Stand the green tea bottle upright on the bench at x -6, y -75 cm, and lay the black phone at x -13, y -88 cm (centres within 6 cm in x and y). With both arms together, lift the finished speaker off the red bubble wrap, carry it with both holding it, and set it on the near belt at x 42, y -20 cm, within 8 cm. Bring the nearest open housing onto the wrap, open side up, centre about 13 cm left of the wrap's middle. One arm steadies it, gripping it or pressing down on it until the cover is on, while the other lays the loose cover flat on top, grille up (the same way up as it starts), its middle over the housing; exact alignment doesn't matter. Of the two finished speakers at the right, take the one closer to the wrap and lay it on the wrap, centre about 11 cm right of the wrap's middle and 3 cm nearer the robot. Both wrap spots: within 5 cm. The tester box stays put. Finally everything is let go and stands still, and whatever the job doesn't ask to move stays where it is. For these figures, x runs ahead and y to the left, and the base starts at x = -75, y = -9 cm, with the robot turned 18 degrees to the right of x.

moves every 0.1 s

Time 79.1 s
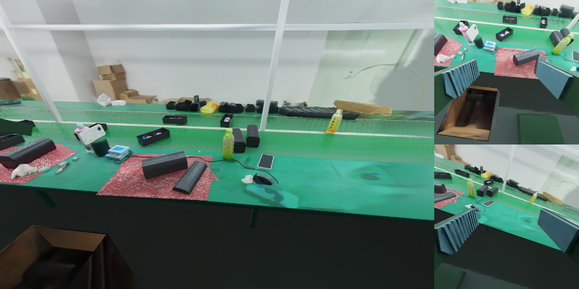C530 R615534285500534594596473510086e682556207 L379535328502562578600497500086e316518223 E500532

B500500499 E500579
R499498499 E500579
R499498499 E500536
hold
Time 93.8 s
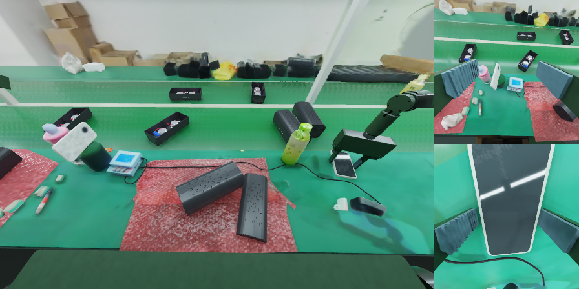C545 R638631348500600499594500465086e667513285 L385531325502562578600497501086e322514219 E500546

R500500500500499500460
R500500500500499500460
R500500500501500500460
R500500500500500500460
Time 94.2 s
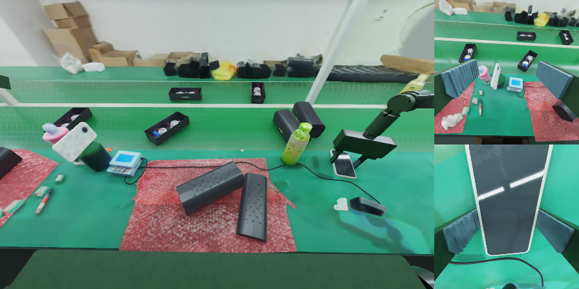C545 R638631348500600499594500465076e667513285 L385531325502562578600497501086e322514219 E500546

R500500501500500500460
R500489500
R501477500
R514478500
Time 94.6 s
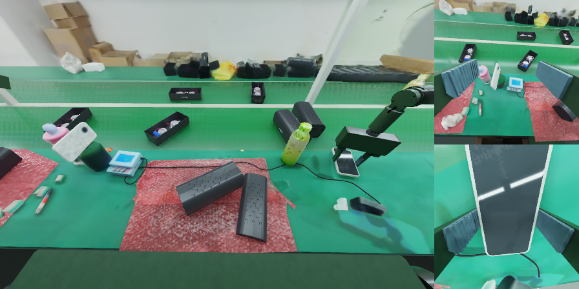C545 R639626348500600499594500466076e668512282 L384531325502562578600497501086e322514219 E500546

R527484499
R545489498
R558492498
R564496497
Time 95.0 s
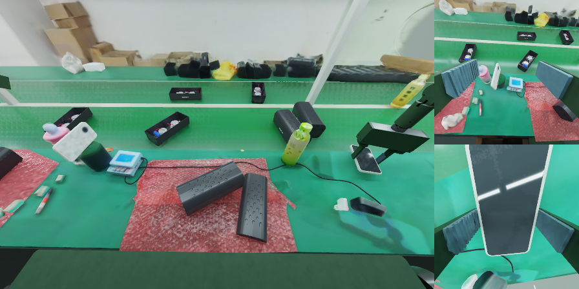C545 R659622347500600499594500466076e674514274 L385531325502562578600497501086e322514219 E500546

R564498496
R565499496501502500490
R565501496
R563504496
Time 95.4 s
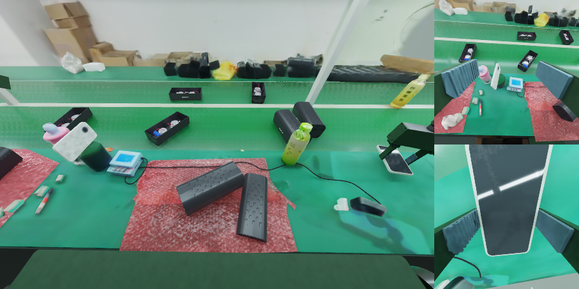C545 R687621345500600500594500465076e680520268 L385531325502562578600497501086e322514219 E500546

R562506497
R548509497
R535512497
R518516498
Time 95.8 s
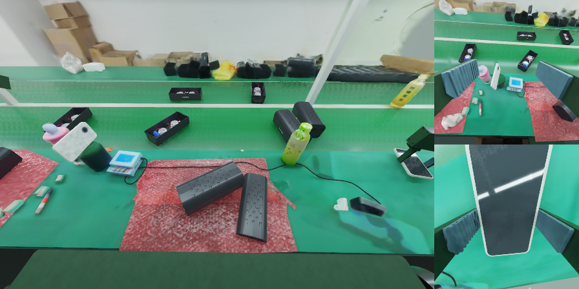C545 R705625344500600500594500465076e681526269 L385531325502562578600497501086e322514219 E500546

R506518499
R501515499
R500511500
R500505500
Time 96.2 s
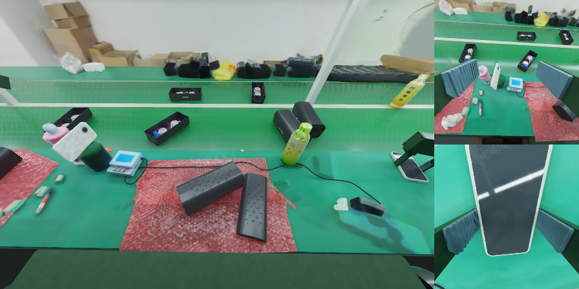C545 R706631344500600500594500465076e682529270 L385531325502562578600497501086e322514219 E500546

hold
hold
hold
R500500500500500500514
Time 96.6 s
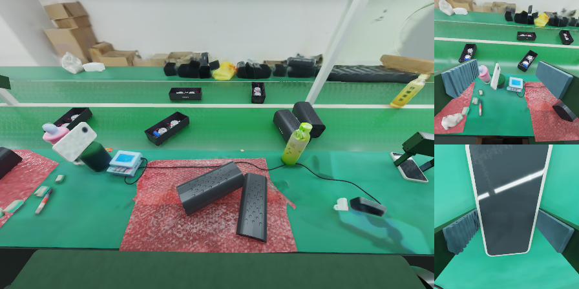C545 R706631344500600500594500465077e682529270 L385531325502562578600497501086e322514219 E500546

R500500500500500500511
R500500500500500500508
hold
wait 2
R498487500
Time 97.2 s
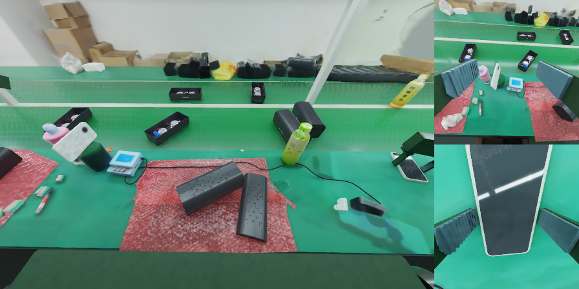C545 R706630344500600500594500465088e682528269 L385531325502562578600497501086e322514219 E500546

R496473499
R480464497503500500478
R464461494504499499478
R452462492505498499491
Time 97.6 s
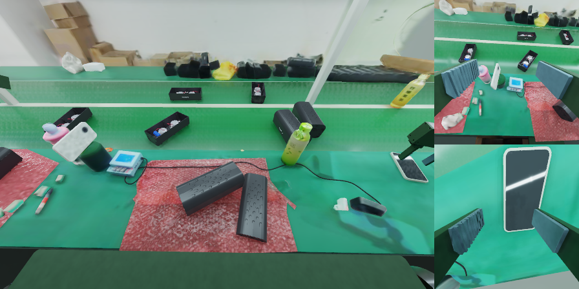C545 R694616342501600503594501465069e682521261 L385531325502562578600497501086e322514219 E500546

R445465491506498499500
R442468490507498498500
R441469490507497498500
R441471491507497498500
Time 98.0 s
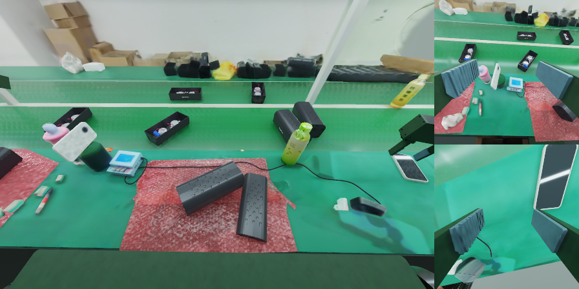C545 R669604338502599512594502467068e682514250 L385531325502562578600497501086e322514219 E500546

R441472493508497498500
R441472496508497498500
R440472498508497498500
R439472501508497497500
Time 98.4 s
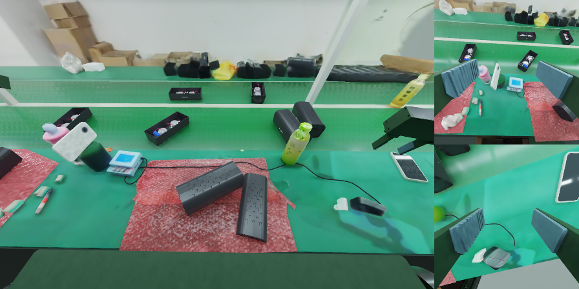C545 R644592336505597523595502470068e677505247 L385531325502562578600497501086e322514219 E500546

R440472503508497497500
R440473505508497497500
R440473507508497497500
R440473511507497497500
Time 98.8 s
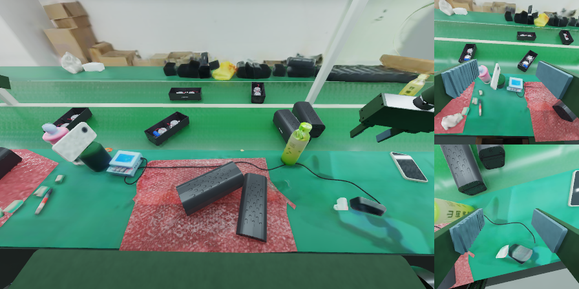C545 R619581340508593535596502474068e665491254 L385531325502562578600497501086e322514219 E500546

R439474513506498497500
R438477514506498498500
R438479514506497498500
R443487513505498498500
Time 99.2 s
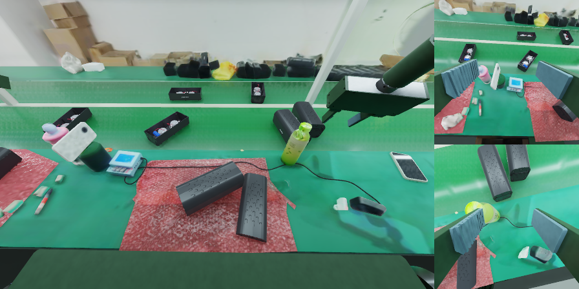C545 R593571346509589544597501477068e646479263 L385531325502562578600497501086e322514219 E500546

R447495512503499498500
R464509508502499498500
R479519504
R493513501
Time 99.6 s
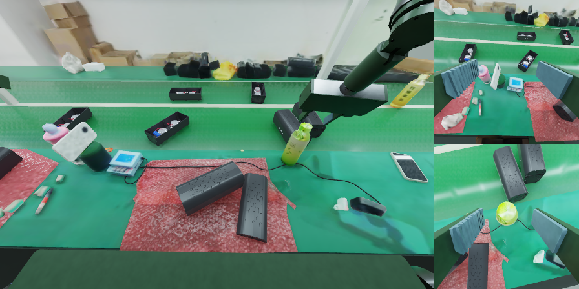C545 R580574350510588546597501477068e633474271 L385531325502562578600497501086e322514219 E500546

R498503501
hold
hold
R502510503501499500500
R503521507
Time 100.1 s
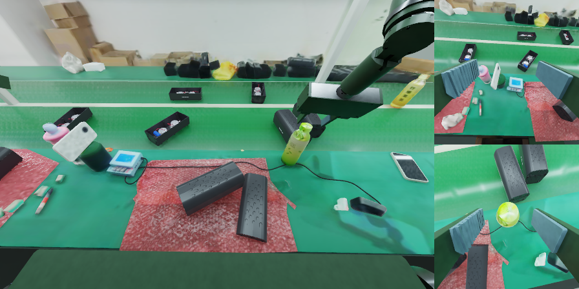C545 R580577351510587547598501478068e632475273 L385531325502562578600497501086e322514219 E500546

R503523508
R502520509
R501516507
R501512506
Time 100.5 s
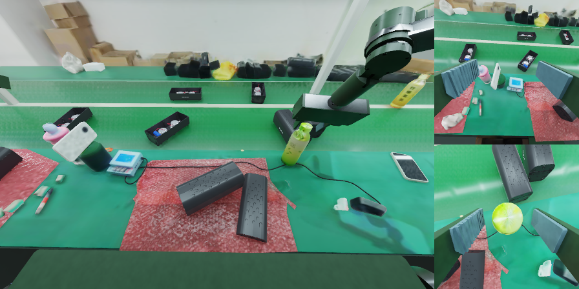C545 R581585354510588547598500478068e631476278 L385531325502562578600497501086e322514219 E500546

R501506503
hold
hold
hold
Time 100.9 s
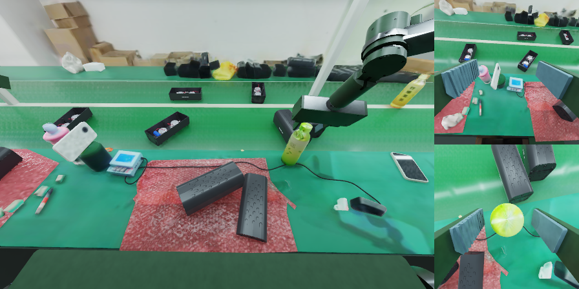C545 R581586354510588547598500478068e630477279 L385531325502562578600497501086e322514219 E500546

R500500500500500499460
R500500500500500499460
R500500500500500500460
R500500500500500500464
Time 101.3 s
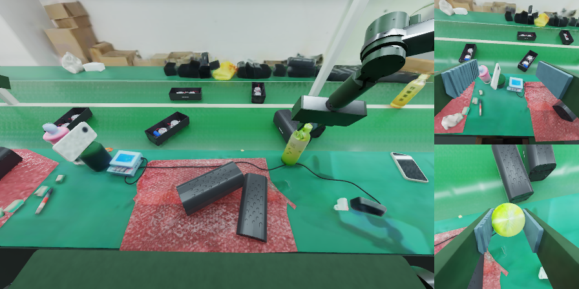C545 R581586354510588547598500479037e630477279 L385531325502562578600497501086e322514219 E500546

R500500500500500500464
R500500500500500500464
R501488500
R501477500
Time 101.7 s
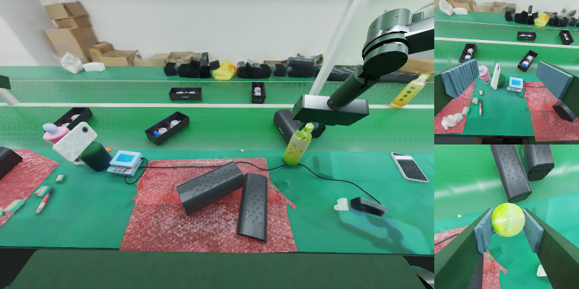C545 R582584354511588546598499478037e632477277 L385531325502562578600497501086e322514219 E500546

R516478500
R531484499
R550490498
R562493498
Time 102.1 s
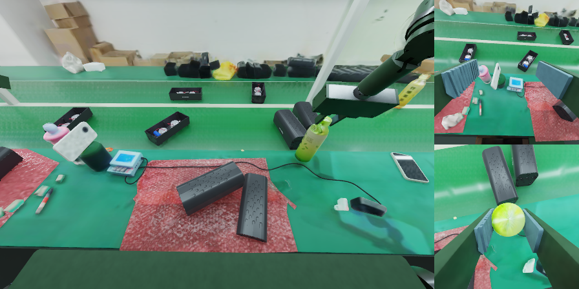C545 R597578353511588546598499479037e645480268 L385531325502562578600497501086e322514219 E500546

R568495498
R569497497
R569498497
R568499498
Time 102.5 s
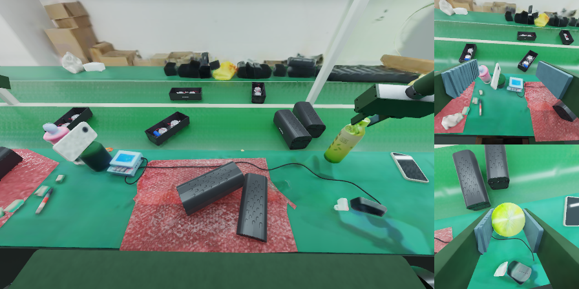C545 R626577351511588546598499479037e665491253 L385531325502562578600497501086e322514219 E500546

R568500498
R568501497
R567503497
R566504498
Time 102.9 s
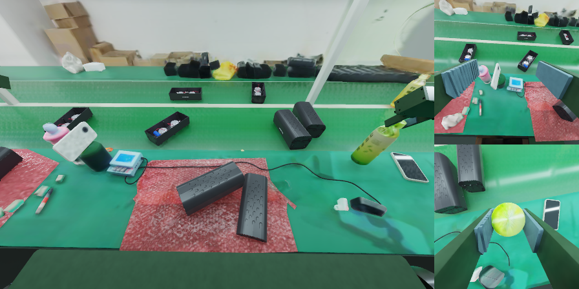C545 R655578349511588546598499479037e678505241 L385531325502562578600497501086e322514219 E500546

R554507498
R542509498
R523514499
R509517500
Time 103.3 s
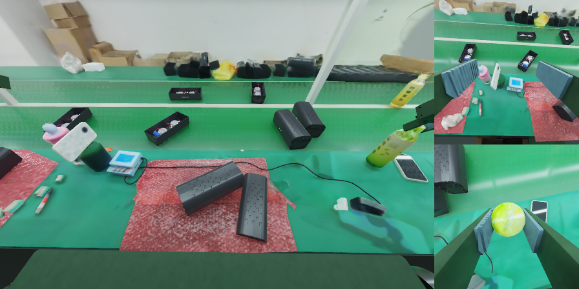C545 R669583349511588546598500478037e684515235 L385531325502562578600497500086e322514219 E500546

R501515500
R499512500
R500506501
hold
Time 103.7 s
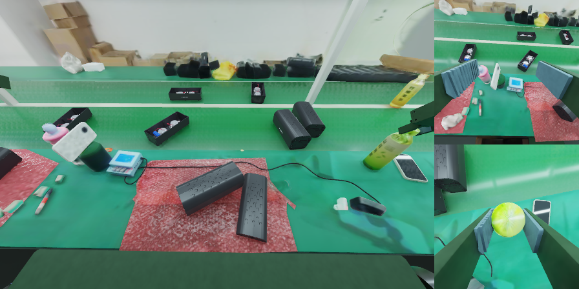C545 R669586349510588547598500479037e684516235 L385531325502562578600497501086e322514219 E500546

hold
hold
R500500500500500500529
R500500500500500500529
R500500500500500499523
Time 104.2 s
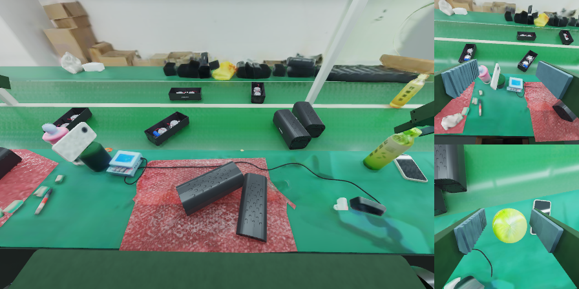C545 R669586349511588547598500478064e684516236 L385531325502562578600497501086e322514219 E500546

hold
hold
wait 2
R499485499 L510507501498503503500
R499471499 L520514502496506506500
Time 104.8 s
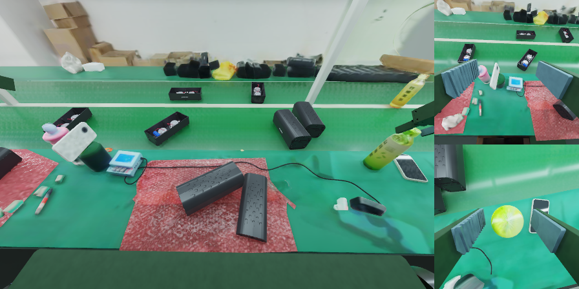C545 R669583349511588546598499478066e684515235 L387533325502563577600499498086e324511219 E500546

R490467495500499500521 L529522503493511509500
R480469490499498499521 L536526503491515512500
R463478482499496498507 L537528503490517514500
R451486475499495497500 L536528504490519514500
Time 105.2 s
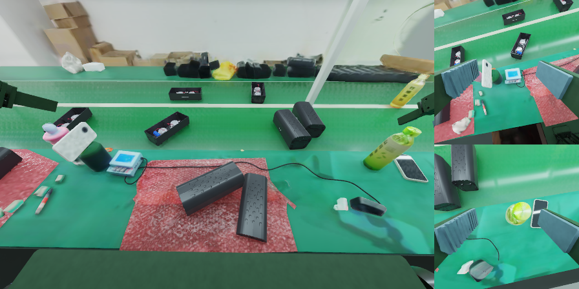C545 R658572343511588546598497482087e681509234 L402543326507573568595516473086e333496224 E500546

R445496471498495497500 L534527504490521513500e520472530
R443502471497494497500 L533525503490522513500
R443507470497493496500 L533525502490523512500
R443510470497493496500 L532524503490524511500
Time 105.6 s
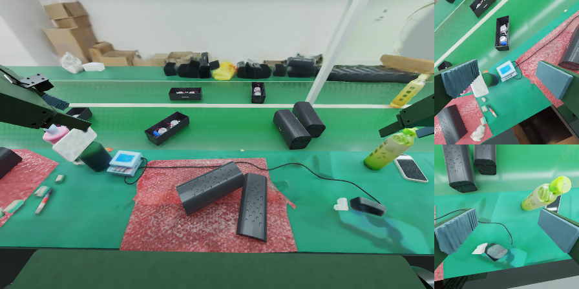C545 R634573331511590543599492490087e675500234 L417554327513583554575527440086e341486238 E500546

R443512472497492496500 L531524503491525510500
R443513474497492496500 L531524502491525509500
R442513476497492496500 L531523502491526507500
R441514478496491495500 L531523502492527506500
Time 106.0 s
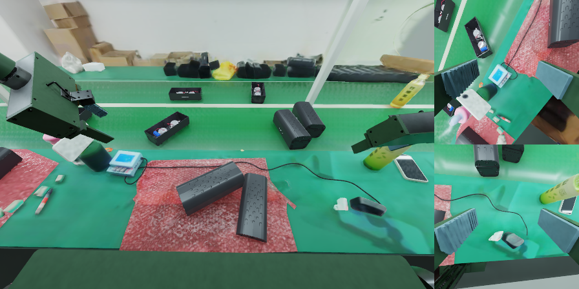C545 R609578321511591541599487502087e662486243 L430563328519591537542526413086e348483256 E500546

R440514480496491495500 L531523502492527505500
R439514481496491496500 L530523502492528504500
R439514482496491496500 L530523502493528503500
R439515484497491496500 L530523502494528501500
